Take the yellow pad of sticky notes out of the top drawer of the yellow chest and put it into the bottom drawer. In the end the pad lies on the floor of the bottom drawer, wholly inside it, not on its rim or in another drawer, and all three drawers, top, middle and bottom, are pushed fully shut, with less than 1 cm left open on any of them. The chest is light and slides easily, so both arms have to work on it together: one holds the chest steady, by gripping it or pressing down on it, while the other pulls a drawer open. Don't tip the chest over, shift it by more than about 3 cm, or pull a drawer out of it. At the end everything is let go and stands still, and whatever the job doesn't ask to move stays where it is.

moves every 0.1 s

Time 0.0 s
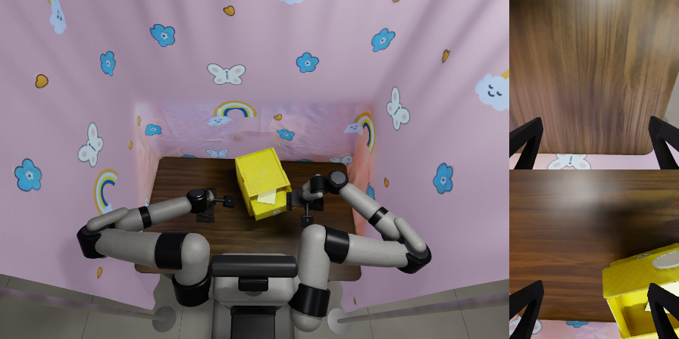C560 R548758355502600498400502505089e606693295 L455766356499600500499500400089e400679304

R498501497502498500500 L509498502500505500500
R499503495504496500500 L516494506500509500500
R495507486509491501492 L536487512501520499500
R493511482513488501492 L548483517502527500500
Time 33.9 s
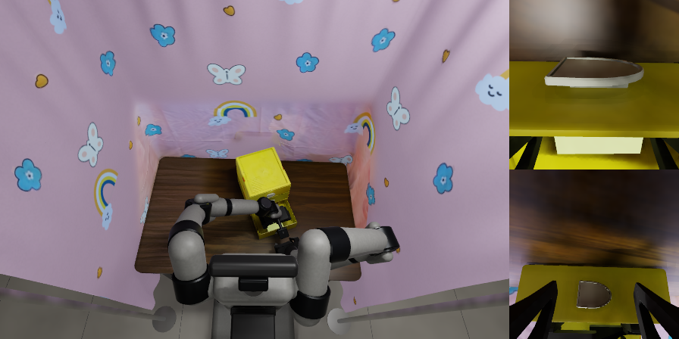C560 R533813338476574563406500465065e593704307 L524820362501600499406500466088e453718337

hold
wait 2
L499495500
L499490500
L500466500
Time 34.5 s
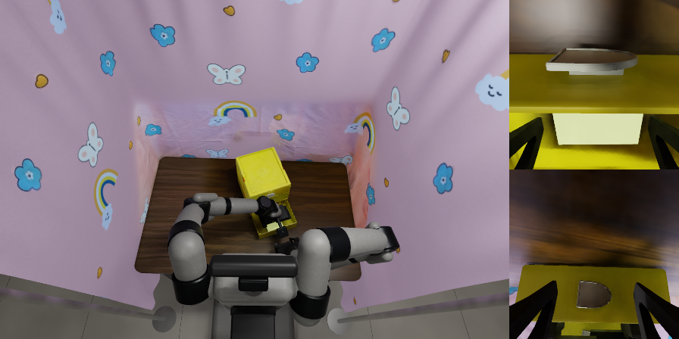C560 R533813338476574563406500465065e593704307 L524817363500600500406500467088e452715338

L500446499
L500435502
L498436503
L496438501
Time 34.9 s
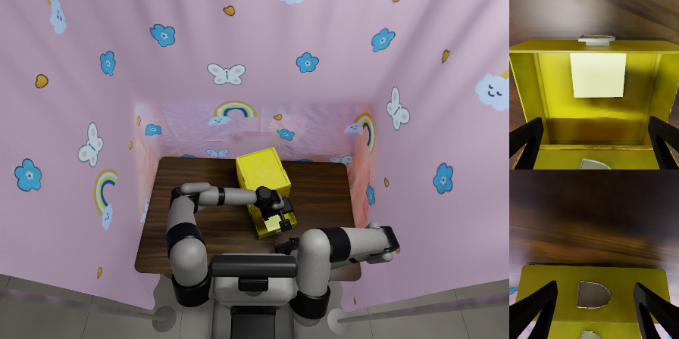C560 R533813338476574563406500465065e593704307 L525795362501600500406501467088e446703340

L497438501
L497437501
L497438501
L494450510
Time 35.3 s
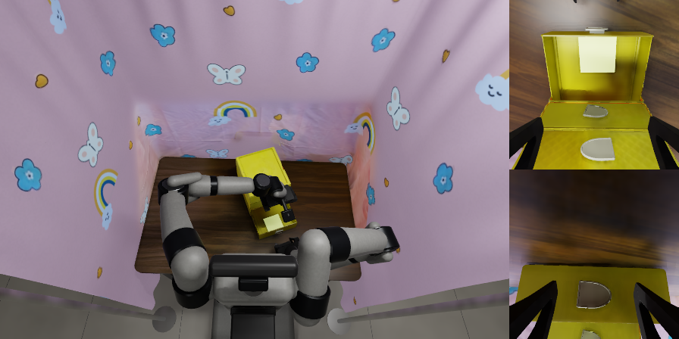C560 R533813338476574563406500465065e593704307 L525766364501600500406501467088e440688340

L490462519
L483484534
L477501548
L475508553
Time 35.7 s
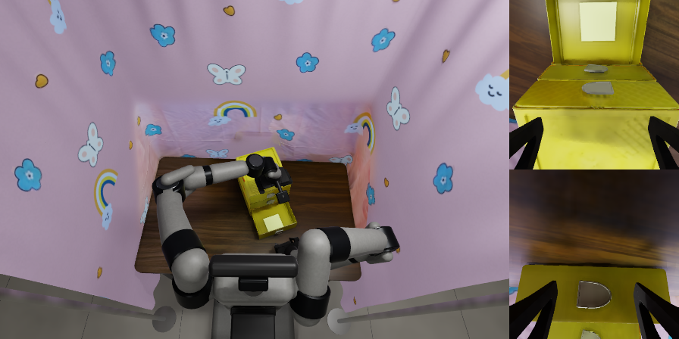C560 R533813338476574563406500465065e593704307 L520759377501600501406501467088e438684340

L479510548
R498500503 L489514529
R497500507 L496520512
R495501514 L502519499
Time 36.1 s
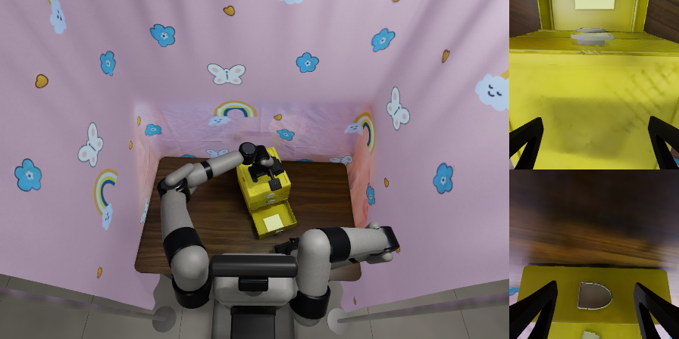C560 R533813338477575563406500466065e593704307 L513764392500600500406500466088e441688341

R492500520 L503514498
R492499521 L501509499
R494499515 L501509498e504500501
R499501507 L501507498
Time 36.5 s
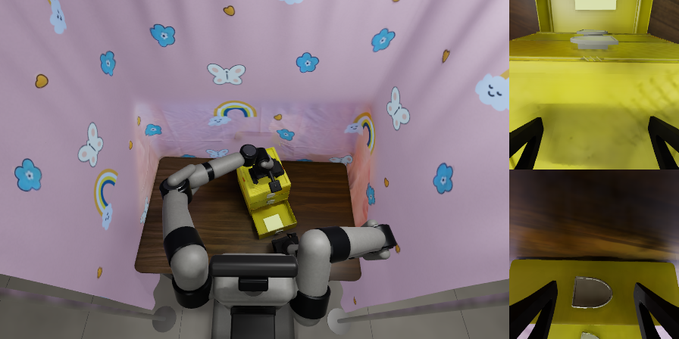C560 R530813343477574563406499467065e592704309 L513767392500600500406500466088e442690342

R500501506 L501504498
R501501505 L500503499
R501501505 L500503499
R501501505 L500503499
R501501505 L500503499
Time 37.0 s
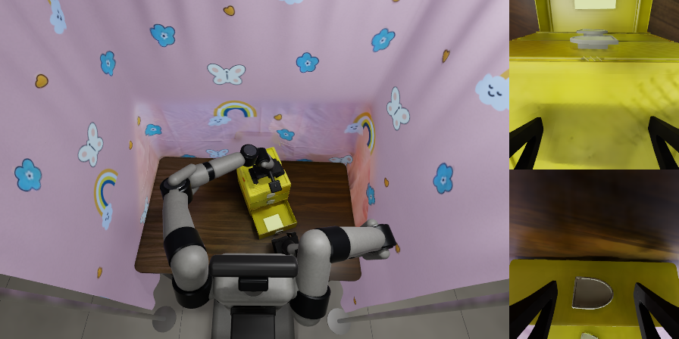C560 R530813344477574563406499466065e592704309 L514767392500600501406500466088e443689342

R501500503 L500503499
L500503499
L500503499
L500503499
R498500506 L500503499
R496500511 L500503499
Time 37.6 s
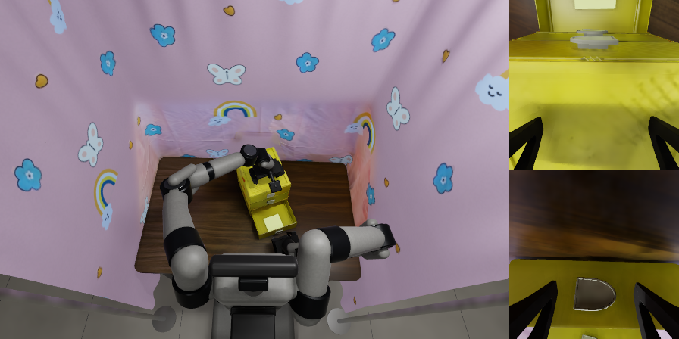C560 R530813346477574563406500466065e591704310 L514767392500600501406500466088e443689342

R492499522 L500503499
R490500527 L500503499
R485499538 L500503499
R482498545 L500503499
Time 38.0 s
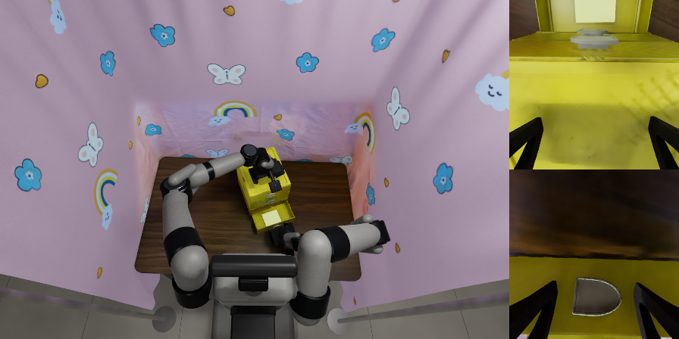C560 R527814355478575562406500466065e589706313 L514767392500600501406500466089e443689342

R479497549 L500503498
R479497548 L500503498
R482497539 L500503498
R485497530 L500503498
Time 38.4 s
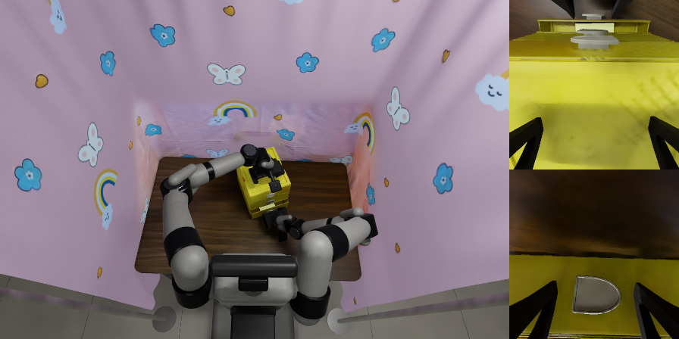C560 R520814375478575563406500466065e583708320 L514767392500600501406500466089e443689342

R489499518 L500503498
R492499513 L500503498
R495499505 L500503498
R496497504 L500503498
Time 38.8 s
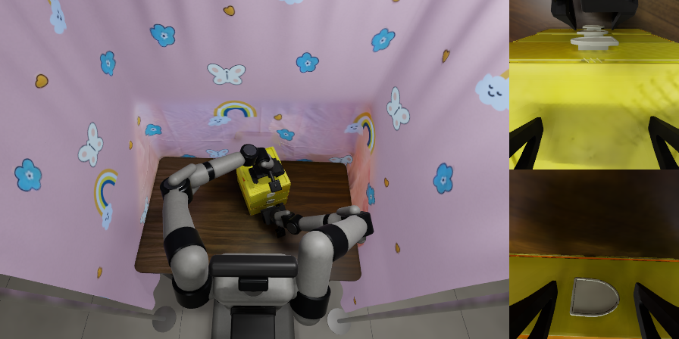C560 R519814379478575562406500466065e581709322 L514767392500600501406500466089e443689342

R496497503 L500503497
R496497504 L500503497
R496497503 L500503497
R496497503 L500503497
R496497503 L500503497
R496497503 L500503497
R499496497 L500499497
R501495490 L500495497
R506491478 L501487496
R510488470 L501479497
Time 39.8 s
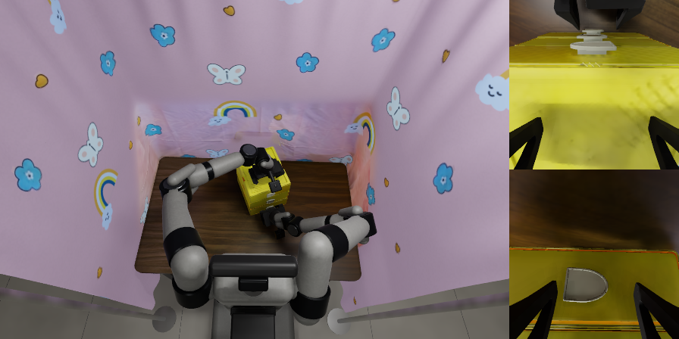C560 R518811374476574562406499465065e583706320 L514766391501600499406500466089e442688341

R516479468499500499512 L503472495
R516468473500501499512 L504470492
R514460477501501500516 L504470490
R514461477501501500510 L504472489
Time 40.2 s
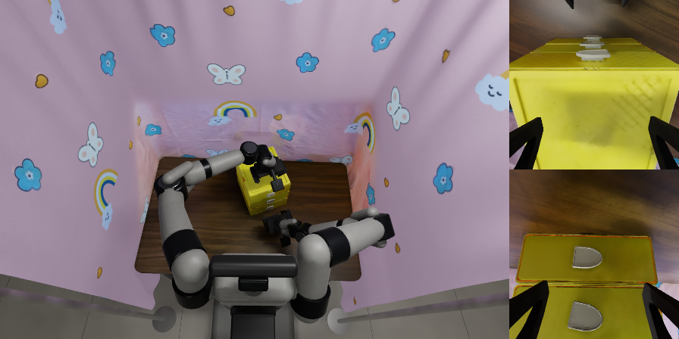C560 R522799363475575562407498464082e590696315 L515756387501600499406500466089e440683340

R512472482501501499509 L503478493
R509480488501501499505 L502484496e502483497
R505491493 L500491498e503487498
R501496495 L501493501
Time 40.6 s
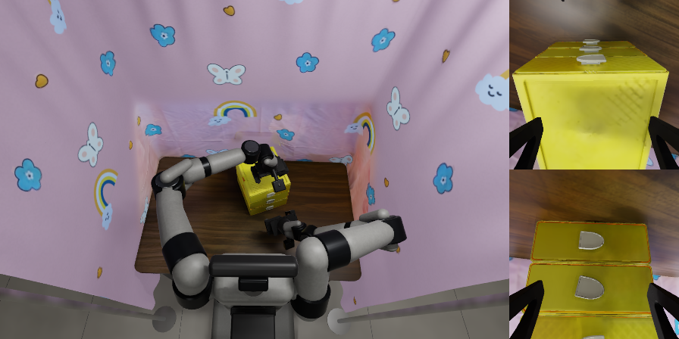C560 R525792360476574562407499465088e593689310 L516752385499600499406499467089e440678339

R502501496 L501495502
R502501496 L501496501
R502501496 L502496501
R502501496 L502497501
R501500497 L501498500
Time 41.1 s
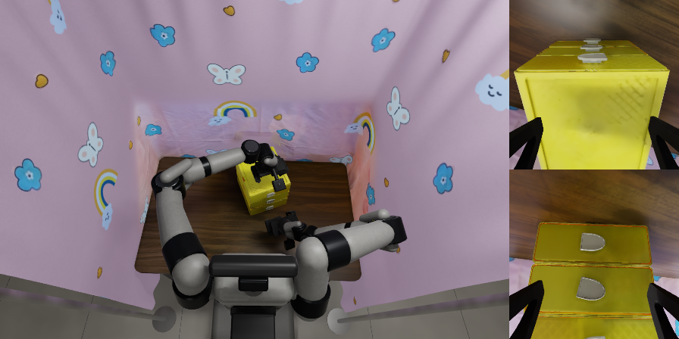C560 R525792359476575562406500465088e593689310 L516751385500600499406500467089e440678339

hold
hold
hold
hold
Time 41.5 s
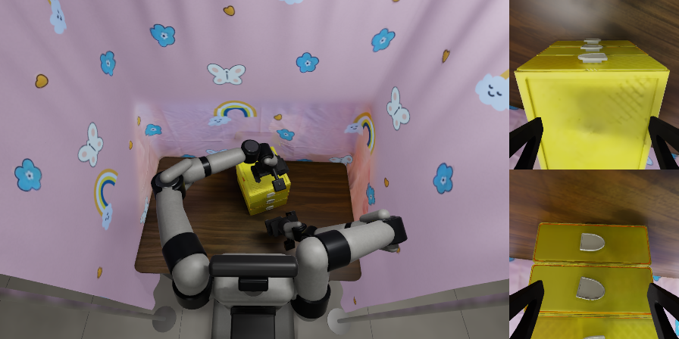C560 R525792359476575562406500465088e593688310 L516751385500600499406500467089e440678339

hold
hold
hold
hold
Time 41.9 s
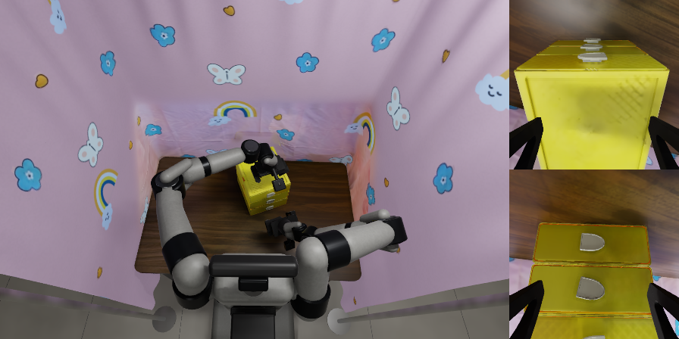C560 R525792359476575562406499465088e593688310 L516751385500600499406500466089e440678339

hold
hold
hold
hold
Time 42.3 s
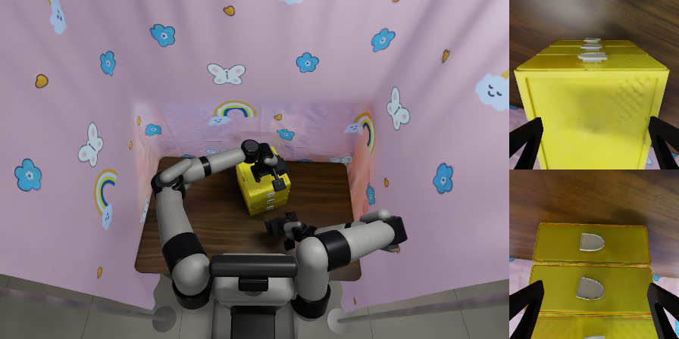C560 R525792359476575562406499465088e593688310 L516751385500600499406500466089e440678339

done
